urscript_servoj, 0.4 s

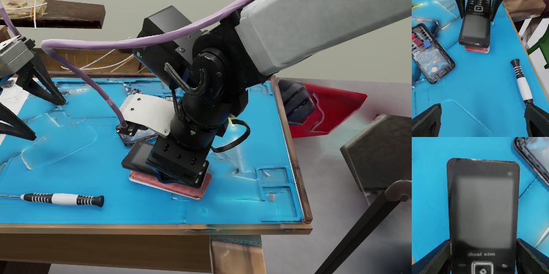R joints 54 108 65 -25 -6 -20, 223 33 44, 12 35 -93, 97 -25 3, 53. L joints 8 105 63 -71 47 117, 252 222 105, -16 -75 -64, -98 17 4, 71. Camera -62 -29 429, 66 2 -75, 5 -100 2
servoj([0.9499, 1.8843, 1.1277, -0.4429, -0.1057, -0.3541]) # right
rq_move(106) # right
servoj([0.1372, 1.8240, 1.0965, -1.2326, 0.8118, 2.0379]) # left
rq_move(52) # left

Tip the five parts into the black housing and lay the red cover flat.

servoj([0.9511, 1.9188, 1.1075, -0.4142, -0.1032, -0.3539]) # right
rq_move(126) # right
rq_move(51) # left
